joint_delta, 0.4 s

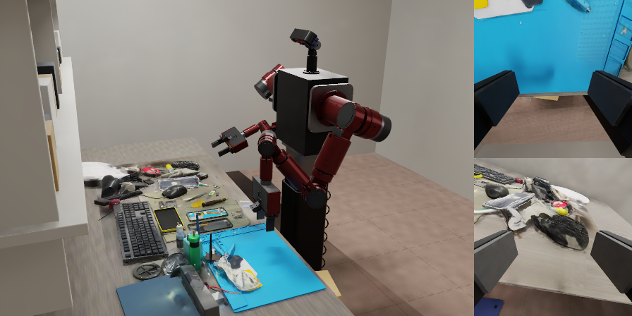R joints 52 -93 77 115 -49 -16 -153, 288 -430 107, 92 0 -39, 10 -96 24, 78. L joints -113 -93 110 -116 -8 138 -25, 374 401 116, -1 -1 -100, -2 -100 1, 78. Camera 941 1678 861, -32 -88 -34, -94 34 0

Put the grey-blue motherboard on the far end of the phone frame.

R500500500500500500500499 L530391647577574440409500
